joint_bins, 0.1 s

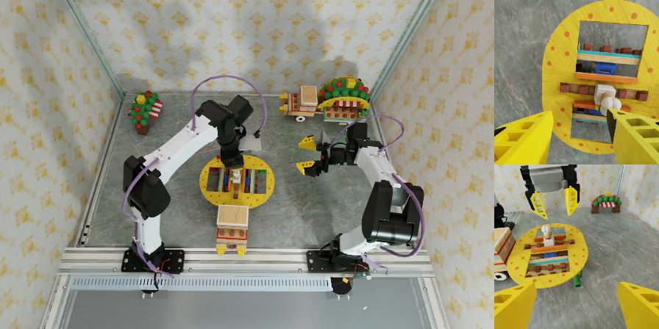R joints -8 87 57 -44 -74 -72, 298 -180 198, 19 95 -26, 98 -20 -2, 74. L joints -37 111 110 -78 8 45, 294 28 188, 6 -22 -97, -100 -8 -4, 50. Camera -165 3 954, 49 -1 -87, 0 -100 1

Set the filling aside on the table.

128 128 128 128 128 128 200 134 128 127 134 130 126 138
